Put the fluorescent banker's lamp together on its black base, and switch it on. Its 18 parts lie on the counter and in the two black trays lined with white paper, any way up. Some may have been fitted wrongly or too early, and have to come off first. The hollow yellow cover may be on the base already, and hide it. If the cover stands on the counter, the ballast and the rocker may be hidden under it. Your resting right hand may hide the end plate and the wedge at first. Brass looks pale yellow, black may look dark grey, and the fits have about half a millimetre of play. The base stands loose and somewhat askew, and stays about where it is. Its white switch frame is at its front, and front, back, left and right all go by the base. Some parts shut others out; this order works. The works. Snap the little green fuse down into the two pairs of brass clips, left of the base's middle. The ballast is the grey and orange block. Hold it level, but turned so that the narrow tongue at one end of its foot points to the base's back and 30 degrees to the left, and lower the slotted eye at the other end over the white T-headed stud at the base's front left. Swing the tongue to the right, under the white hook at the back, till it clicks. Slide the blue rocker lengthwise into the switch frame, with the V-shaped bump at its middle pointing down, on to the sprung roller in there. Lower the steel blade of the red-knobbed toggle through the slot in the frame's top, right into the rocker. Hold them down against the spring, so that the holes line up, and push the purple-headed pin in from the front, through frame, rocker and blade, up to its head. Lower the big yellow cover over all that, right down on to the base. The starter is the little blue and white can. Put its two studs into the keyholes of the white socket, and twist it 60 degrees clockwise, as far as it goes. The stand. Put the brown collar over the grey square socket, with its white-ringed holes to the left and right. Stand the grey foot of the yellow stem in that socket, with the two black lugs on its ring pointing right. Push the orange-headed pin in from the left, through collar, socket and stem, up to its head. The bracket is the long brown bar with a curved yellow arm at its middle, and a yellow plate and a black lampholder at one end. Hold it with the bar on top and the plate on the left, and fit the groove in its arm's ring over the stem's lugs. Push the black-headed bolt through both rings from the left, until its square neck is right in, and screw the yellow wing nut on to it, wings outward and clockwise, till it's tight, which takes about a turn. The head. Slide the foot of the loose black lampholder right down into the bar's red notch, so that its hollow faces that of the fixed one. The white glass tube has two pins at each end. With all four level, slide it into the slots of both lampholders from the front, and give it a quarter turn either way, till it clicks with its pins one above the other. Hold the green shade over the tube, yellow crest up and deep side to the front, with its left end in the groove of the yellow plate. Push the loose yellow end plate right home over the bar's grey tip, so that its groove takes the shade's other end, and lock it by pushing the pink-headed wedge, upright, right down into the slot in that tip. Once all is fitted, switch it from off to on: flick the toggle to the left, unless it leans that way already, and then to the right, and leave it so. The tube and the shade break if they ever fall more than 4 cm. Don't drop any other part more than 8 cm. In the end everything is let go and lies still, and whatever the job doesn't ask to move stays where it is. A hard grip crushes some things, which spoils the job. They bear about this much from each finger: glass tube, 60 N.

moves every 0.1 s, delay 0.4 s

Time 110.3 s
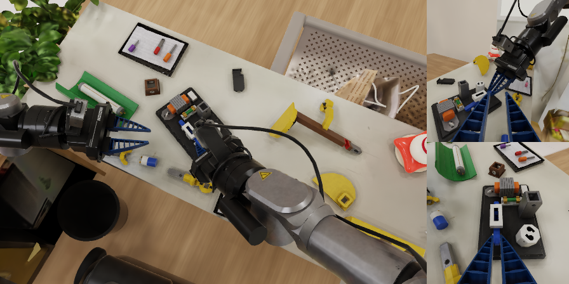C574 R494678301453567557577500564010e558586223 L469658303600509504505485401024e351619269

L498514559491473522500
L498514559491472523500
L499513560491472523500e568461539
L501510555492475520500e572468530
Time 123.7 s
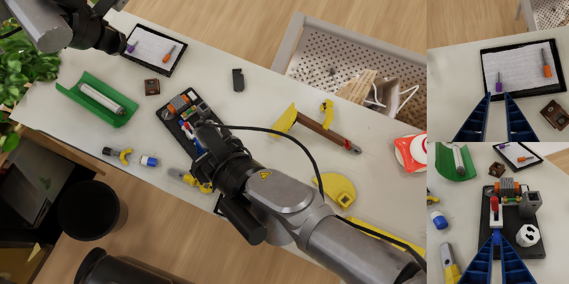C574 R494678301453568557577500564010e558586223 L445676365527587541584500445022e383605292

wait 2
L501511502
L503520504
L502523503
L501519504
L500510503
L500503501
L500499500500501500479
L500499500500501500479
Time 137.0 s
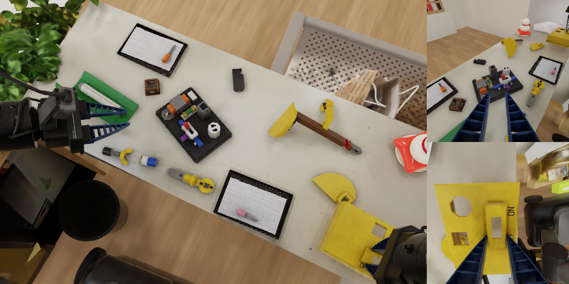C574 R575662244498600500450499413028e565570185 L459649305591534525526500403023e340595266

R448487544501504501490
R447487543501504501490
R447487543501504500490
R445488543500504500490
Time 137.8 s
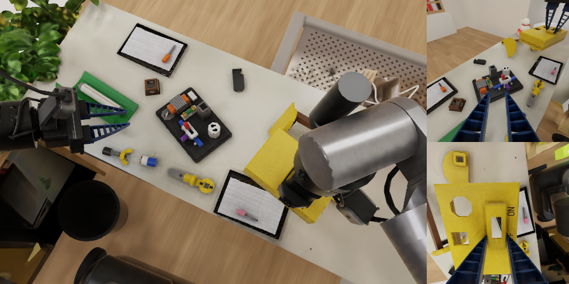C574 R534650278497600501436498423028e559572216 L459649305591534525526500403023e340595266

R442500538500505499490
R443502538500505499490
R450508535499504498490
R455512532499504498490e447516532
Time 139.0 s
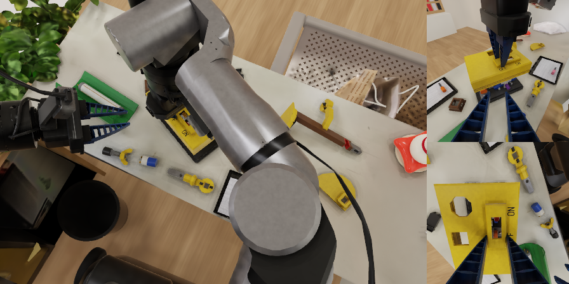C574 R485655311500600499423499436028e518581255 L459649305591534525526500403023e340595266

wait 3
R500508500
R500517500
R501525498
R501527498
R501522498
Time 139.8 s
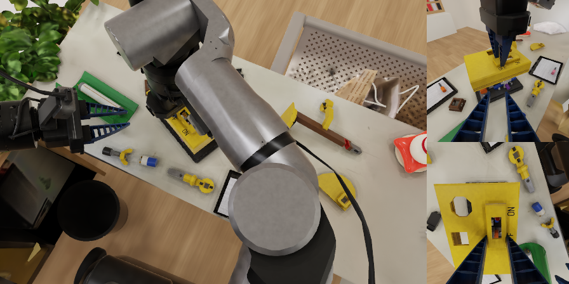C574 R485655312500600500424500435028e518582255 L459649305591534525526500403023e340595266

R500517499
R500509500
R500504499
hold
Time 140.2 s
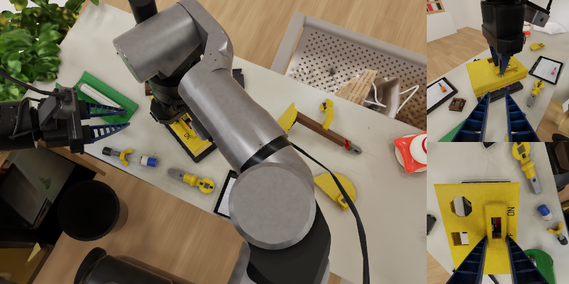C574 R485664311500600500424500435028e519586255 L459649305591534525526500403023e340595266

hold
hold
hold
R501503500
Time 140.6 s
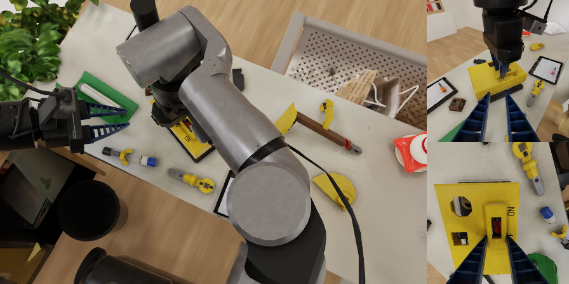C574 R485666311500600500424500435028e518588255 L459649305591534525526500403023e340595266

R501505500
R501507500
R501507500
R500507500
R500507499
R500503499
R500501500
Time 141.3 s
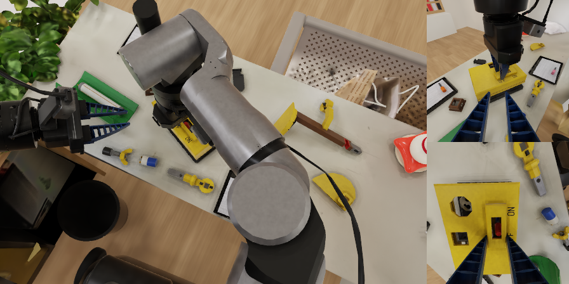C574 R485668311500600500423500436028e518589255 L459649305591534525526500403023e340595266

hold
hold
hold
hold
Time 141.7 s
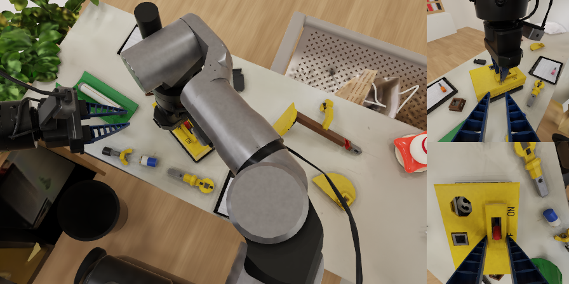C574 R485670311500600500424500436028e518589255 L459649305591534525526500403023e340595266

R500506500
R500512500
R500513499
R500510499
R500505500
R500502500
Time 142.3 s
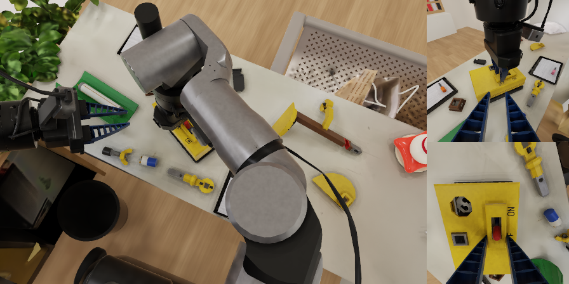C574 R485672311500600500424500436028e518590255 L459649305591534525526500403023e340595266

hold
hold
R500501500500501500514
R500501500500501500512
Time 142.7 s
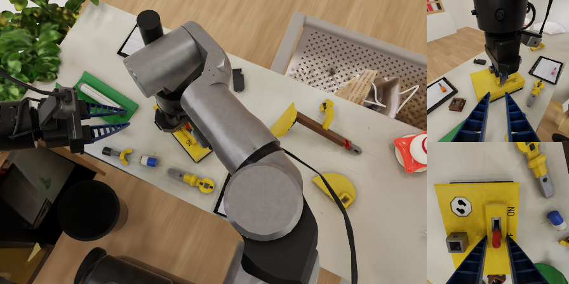C574 R485674311500600500423500436028e518592255 L459649305591534525526500403023e340595266

R500501500500500500511
hold
hold
hold
hold
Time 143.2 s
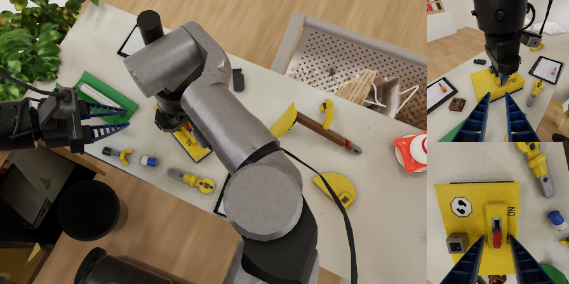C574 R485674311500600500423500436038e518592255 L459649305591534525526500403023e340595266

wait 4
R500489500
R500477500
R506466506503495496500
R512463510505490492500
R519468510508483486500
R524474508511477480500
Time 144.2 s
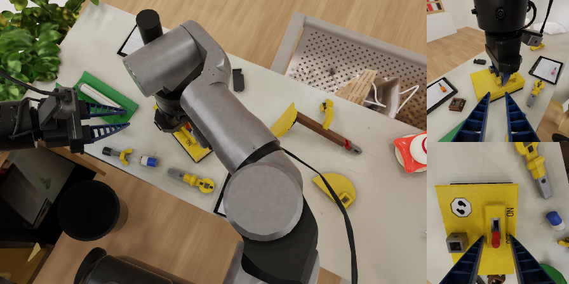C574 R485671311500600499423500436039e518589255 L459649305591534525526500403023e340595266

R525479500512472476500
R524481494513469475500e523485489
R523485488513469474500e525490487 L502510495499504505512
R520489484512469475500 L503521490499509509512
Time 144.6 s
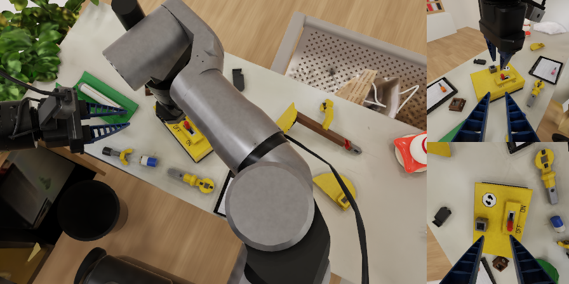C574 R492659315518598512442520421039e520582254 L459649305591534525526500403023e340595266

R519492480512468474500 L506525488500513511507
R512495486507482484500 L503526490501514512500
R511497484507482484500 L504537484501519517500
R515494482512474478500 L504544482501522520500
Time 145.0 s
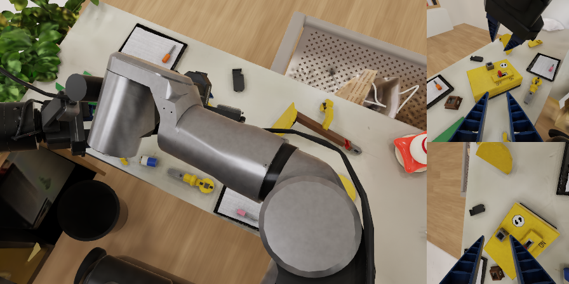C574 R501653312539581544494550413039e528576250 L460654302590539519521499402034e345590271

R517500470511470474500 L505544481501523520500
R516502466511470474500e525522488 L504532487501517515500
R515505463511470474500e548552470 L503525489500513511500e527505512
R516513456510470474500 L502512495501507505500
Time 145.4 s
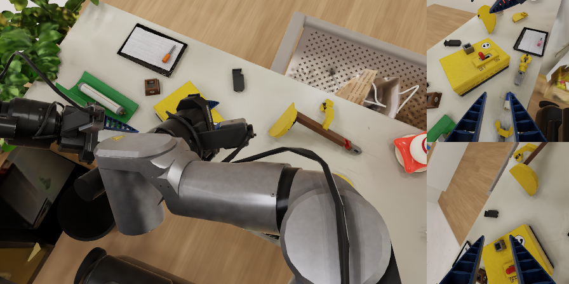C574 R507650306540560569538558428039e534575246 L462669295581558497497498400034e359581283

R517515450512469472500e577573393 L501502500
R519517440515466468500e569553365
R521519429517462463500e553526356
R518525420517463461500e535509370
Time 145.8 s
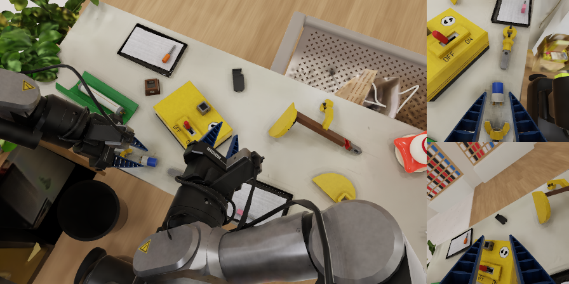C574 R510649297522535591579548462039e547585235 L463678291570570483480497402034e371580289

R513532412515463459500e520498391 Le494507499
R506535418510469464500e510495418 Le493508498
R502536430505476471500e504495442
R502528455500487483500e501496468
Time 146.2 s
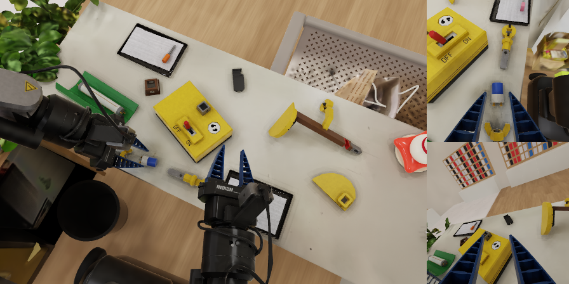C574 R513651286499514599594534496039e563598209 L463678291569570483480497402034e372580289

R506513484498498495500
R502498500
R501498501
R501499501
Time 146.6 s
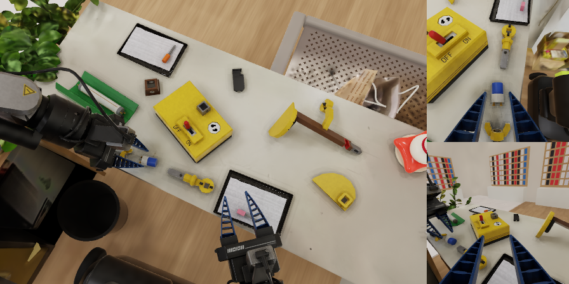C574 R515661264474509596596500527039e567599188 L463678291570570484480497402034e370581289

hold
hold
hold
L503504499502500493500
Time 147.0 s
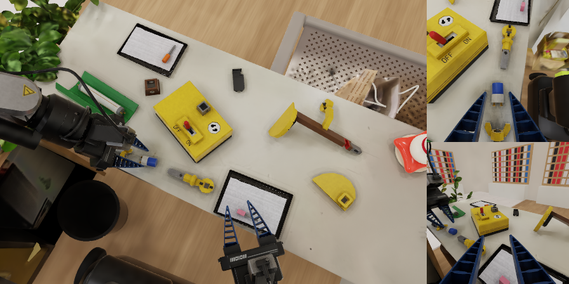C574 R515661264474509596596500527039e567598186 L463678291569570484480497402034e370582289

L505507499505500486500
L504511499505499483500
L505511499505498481500
L506514498502498487500
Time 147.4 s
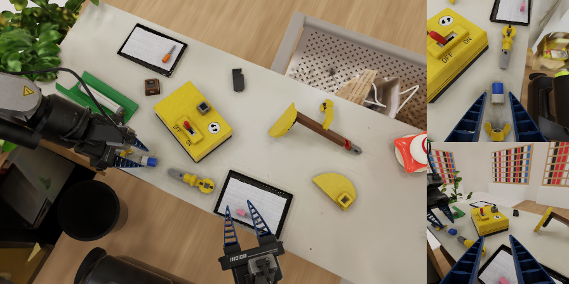C574 R515661264474509596596500527039e567598186 L464678291572567484478500402034e367586287

L507517497499498494500
L507508498
L503503499
L501500500500500500466
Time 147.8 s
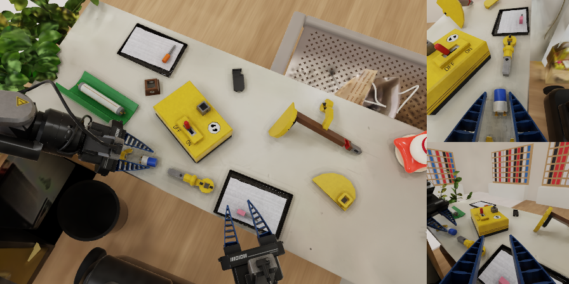C574 R515661264474509596596500526039e567598186 L465683291586551489481512403034e358603282

L501500500500500500466
L501500500500500500479
L501500500500500500480
L501500500500500500480
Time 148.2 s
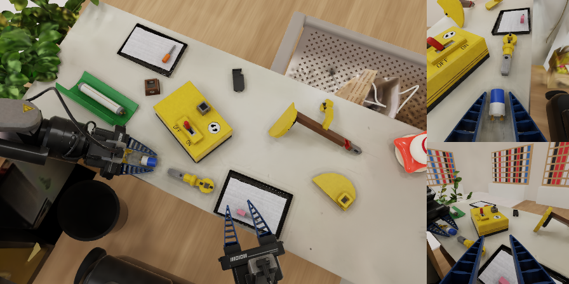C574 R515661264474509596596500526039e567598186 L467685290587549490481513403022e358608280

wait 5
R496496503503497494496
R492492506506494488500
R486486511511489478500
R481483514514486470500e500495494
R480480517516485467500e500493491 L501486500500501499490
R481480516516485467500 L502473500500501498490
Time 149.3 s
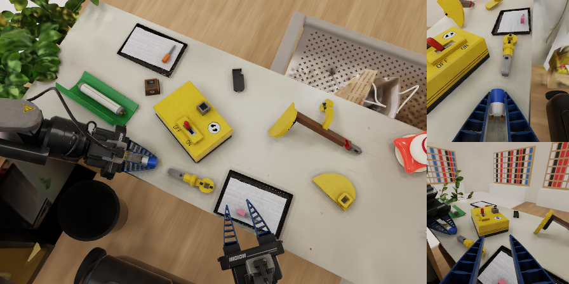C574 R513659265470507595595491530036e567598186 L467685290587549490481513403021e358608280

R479480517516485467500 L508452501501504489490
R479478518517484467500 L514438501502507481490
R478477517517484467500 L516432502501507477490
R479477517517484466500 L515432504501507477490
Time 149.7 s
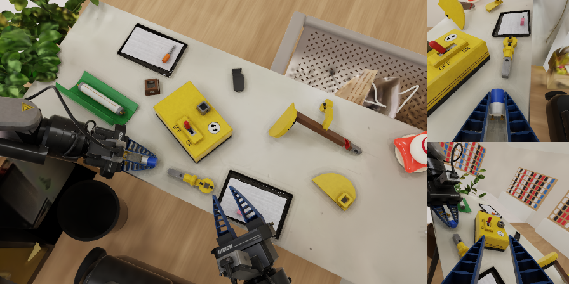C574 R505653271453505588571443541036e567595185 L468680290587548489481513403021e357607280

R478477517517483466500 L515437503501507479490e503520495
R478477518518483466500 L514442503502507480490e507522497
R478476518518484466500e499489506 L510459502501505485490
R478476517518484466500e499488509 L506472502500503490490
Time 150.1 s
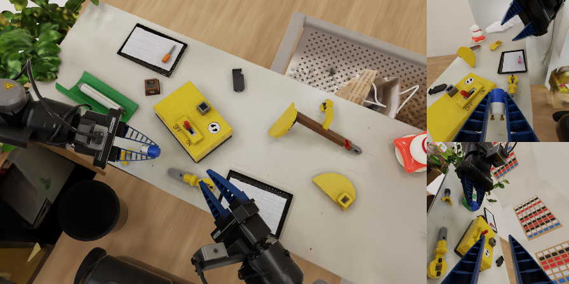C574 R496645277437513577525410535036e568589187 L474653291596520480475521406021e355608278

R480478516516485470500 L503487500500501496490
R482479515514486473500 L501495500
R485485510511490481500
R489488507508493487500
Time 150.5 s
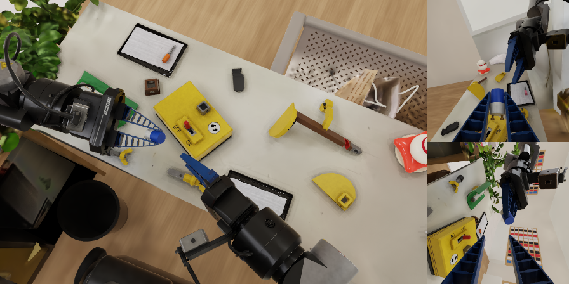C574 R488638283430528566472405511036e567582190 L479636291596500472473528408021e357614278

R494496502503497494500
R497498501
R498501499
R498501499
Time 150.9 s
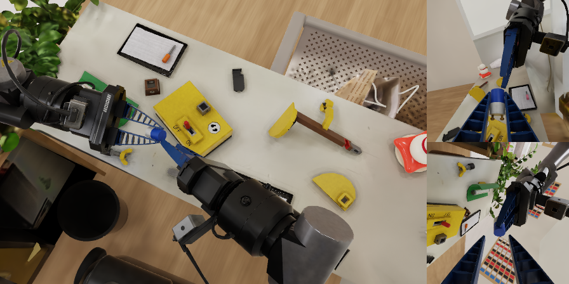C574 R483632288431539561446416492036e566577195 L479635291596499472474528408021e358614278

R498500499
hold
hold
hold
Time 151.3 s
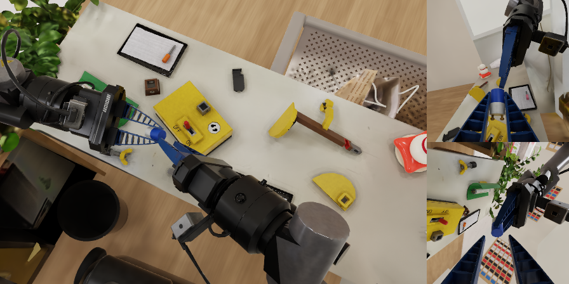C574 R482632288431539561444417491036e566575196 L479634291596499472474529408021e358614278

hold
hold
R495504505498500501500
R489507511495501503500
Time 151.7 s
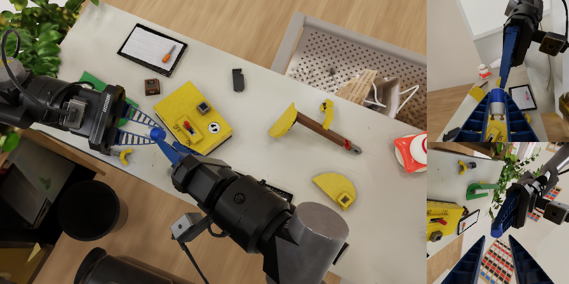C574 R482632288431539561444417490036e566576198 L479634291596499472474529408021e358614278

R488506513497501503500
R490504511
R495503506
R499501502
R501499501500500500464
R501499501500500500464
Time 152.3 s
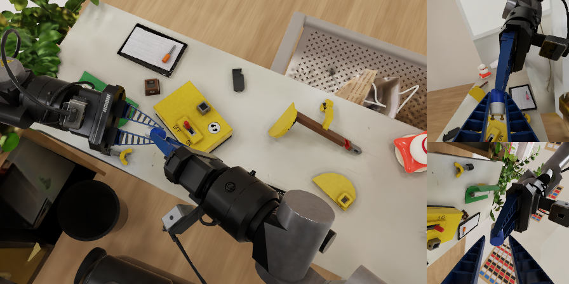C574 R478634292431540560447416494036e565578202 L479634291596499472474529408021e358614278

R501499501500500500478
R501500501500501500480
R501500501500501500480
R501500500500500500480
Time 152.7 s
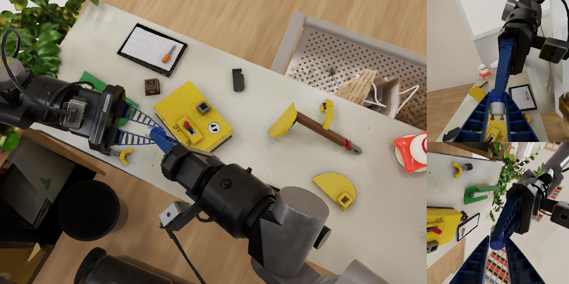C574 R477635292430540560447415494021e565580203 L479634291596499472474529408021e358614278

R501500500
R501500501
R500500501
R500500500
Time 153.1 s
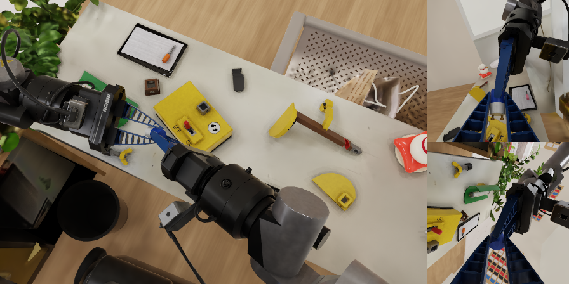C574 R477635292430539560447415494021e565580203 L479634291596499473474529408021e358614278

R501500500 L500500500500500499514
R500500500 L500500500500500499513
L500501500500500500511
hold
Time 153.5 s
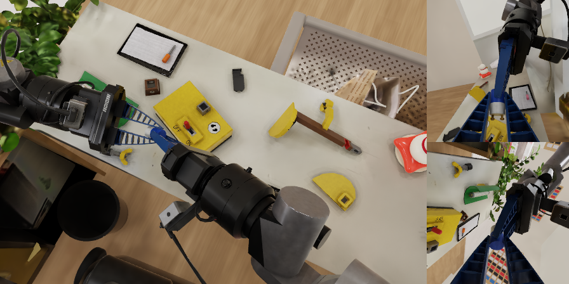C574 R477635292430540560447415494021e565580204 L479634291596499473474529408021e358614278

hold
hold
hold
L490500503
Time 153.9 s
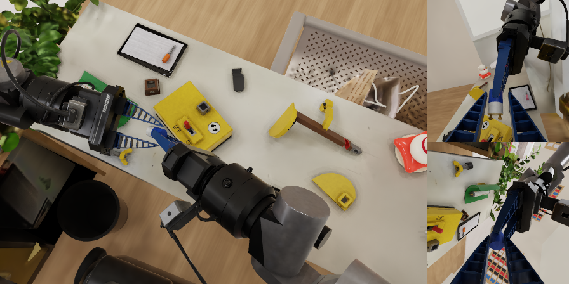C574 R477635292431540560447415494021e565580203 L479634291596499472474529408033e357614277

L481500506
L478501508
L481501507
L489500504
L496500502
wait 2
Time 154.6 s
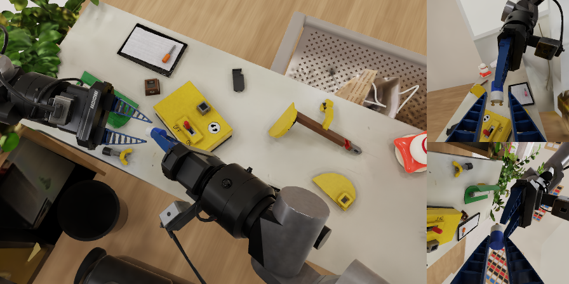C574 R477635292431540560447415494021e565580203 L471634293596499472474529408033e355612276

L498504504508502500515
L497509509516504500515
R505506504503502492490 L498515517528507501508
R511512508506504483490 L498520522537510502500
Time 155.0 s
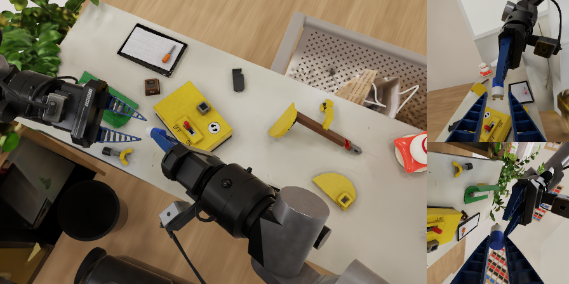C574 R477635292431540560447415494021e565580203 L471635294596499472474529408033e354612276

R517519511508505471490 L497521526540513502500
R521525514509506462490 L497521527540514502500e527502515
R520525516507503458490 L497522527539516502500e529501514
R519524516503500457490 L498520527538517502500
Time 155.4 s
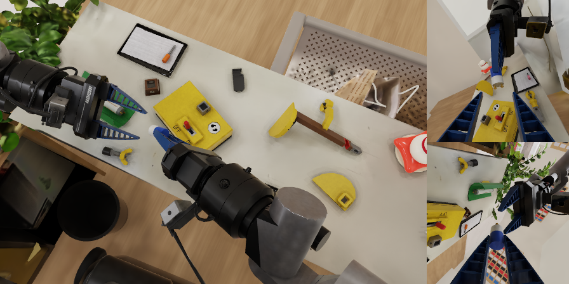C574 R480637294438545564437423493021e565581206 L469641300593513466465560428047e359612280

R520526516494495458490 L498520528538519504500
R521526516487491459490 L497522527537520505500
R521521518483484470490e473480534 L497521527536521505500
R512511513487486486490e487489514 L499512515520513504500
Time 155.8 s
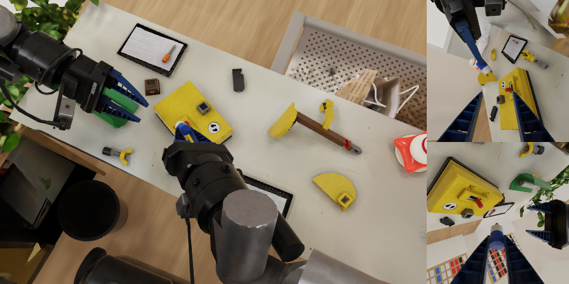C574 R490649300476565572404473492021e560581217 L466651311583539460451585482047e369610286

R517512514483484489490 L499512515520513505500
R516517511478476493490 L496521522529521507500
R516513514479475498490 L497522526533525509500
R512509512484480502490e492514513 L500512515519514506500
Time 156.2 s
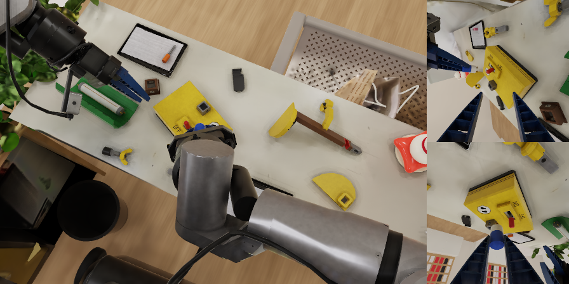C574 R496659305495584554404511474021e551575232 L465659321569562464447578533047e380606291

R508507510487483504490e493518512 L499512516519515507500
R506506508490487504490 L495520522527523511500
R504504505495495502490 L498519524527525512500
R502501502 L498518521524523513500
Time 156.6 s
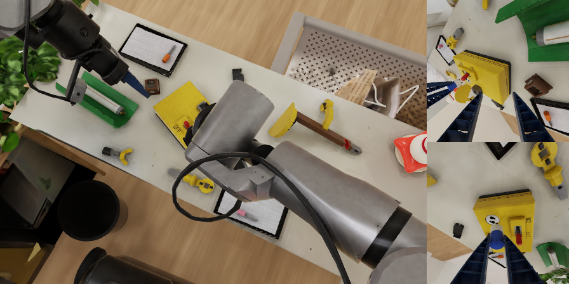C574 R501664307489595529417508445021e547575236 L463666329553580474455553572047e387603293

L499513516517516510500
L500508509511511506500
L500504504505505503500
hold
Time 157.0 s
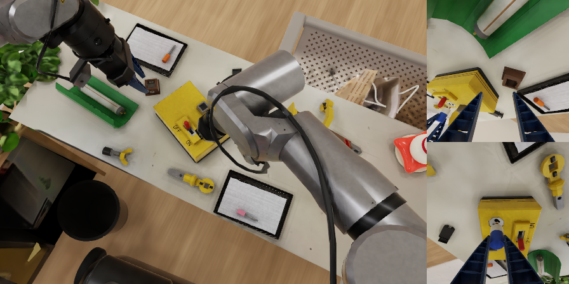C574 R502666309483597519424499435021e545580239 L460675339532594493477516596047e393601294

hold
hold
hold
R500503501500499500490
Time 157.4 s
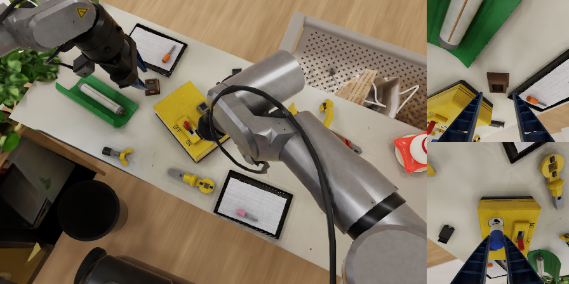C574 R502666309483597519424499435021e545580239 L461677341527596499485506599047e395600294

R500507502500498500490
R499506501
R498503500
hold
hold
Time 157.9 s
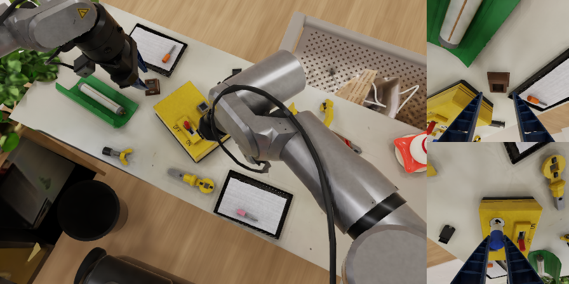C574 R503667309483597519425500434021e545580239 L461677341526596499485505599047e396600294

hold
hold
hold
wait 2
R500502500
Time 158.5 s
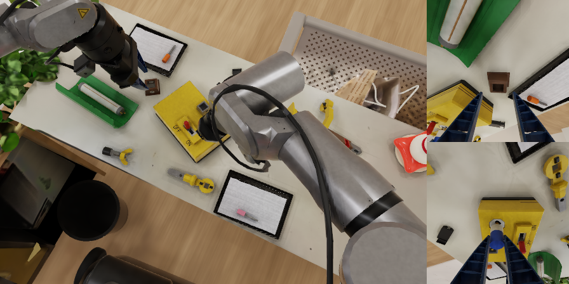C574 R502667310483597519425499434021e544581240 L461677341526596499485505599047e396600294

R500505500500499500490
R500506499
R500506499
R500506499
R500505499
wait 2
